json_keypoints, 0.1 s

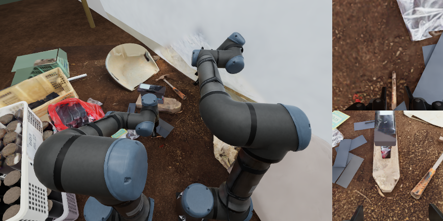R 615 -282 278, 14 48 -87, 96 -27 0, 88. L 397 -17 51, -1 0 -100, 99 10 -1, 28. Camera -106 -62 919, 62 -4 -79, -7 -100 0
{"right": {"points": [598.7, -339.9, 381.7, 563.2, -267.5, 277.8, 666.8, -296.5, 277.9]}, "left": {"points": [397.5, -17.1, 170.8, 420.7, -15.1, 50.7, 373.0, -19.9, 50.9]}}

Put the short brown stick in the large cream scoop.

{"right": {"points": [598.6, -339.9, 381.6, 563.1, -267.5, 277.7, 666.7, -296.5, 277.8]}, "left": {"points": [397.5, -17.8, 136.6, 420.6, -15.7, 16.5, 373.1, -20.8, 16.7]}}
